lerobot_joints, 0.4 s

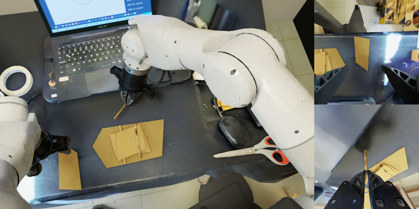R joints -163 97 98 -56 -84 21 -55, 476 2 67, -16 38 -91, -93 -38 1, 4. L joints -36 -73 82 -84 46 -46 16, 446 253 102, -6 2 -100, 40 92 0, 81. Camera 157 90 965, 28 -17 -94, -53 -85 0
{"right_j1.pos": -163.4, "right_j2.pos": 97.4, "right_j3.pos": 98.0, "right_j4.pos": -56.1, "right_j5.pos": -83.5, "right_j6.pos": 21.1, "right_j7.pos": -54.8, "right_grip.pos": 4, "left_j1.pos": -36.4, "left_j2.pos": -72.5, "left_j3.pos": 82.1, "left_j4.pos": -83.5, "left_j5.pos": 46.5, "left_j6.pos": -46.4, "left_j7.pos": 15.6, "left_grip.pos": 99}

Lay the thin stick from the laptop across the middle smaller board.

{"right_j1.pos": -165.1, "right_j2.pos": 107.0, "right_j3.pos": 99.5, "right_j4.pos": -52.1, "right_j5.pos": -95.4, "right_j6.pos": 38.6, "right_j7.pos": -59.4, "right_grip.pos": 0, "left_j1.pos": -36.4, "left_j2.pos": -72.5, "left_j3.pos": 82.1, "left_j4.pos": -83.5, "left_j5.pos": 46.5, "left_j6.pos": -46.4, "left_j7.pos": 15.6, "left_grip.pos": 100}
